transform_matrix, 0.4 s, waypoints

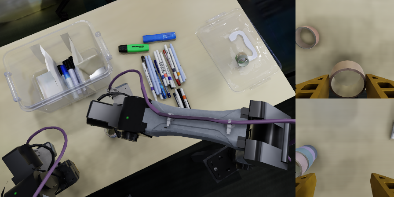R 256 6 97, 21 -5 -98, -8 -100 3, 59. L 215 256 76, 11 -1 -99, 3 -100 1, 37. Camera 129 27 830, 21 -12 -97, -50 -86 0
right matrix: 0.974 -0.085 0.212 0.256 -0.077 -0.996 -0.047 0.006 0.215 0.030 -0.976 0.097; gripper: 0.059
left matrix: 0.994 0.029 0.107 0.215 0.030 -1.000 -0.007 0.256 0.106 0.010 -0.994 0.076; gripper: 0.037

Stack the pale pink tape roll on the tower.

right matrix: 0.849 -0.193 0.491 0.261 -0.155 -0.981 -0.117 -0.164 0.504 0.024 -0.863 0.114; gripper: 0.056
left matrix: 0.987 0.057 0.149 0.247 0.057 -0.998 0.003 0.138 0.149 0.005 -0.989 0.129; gripper: 0.000
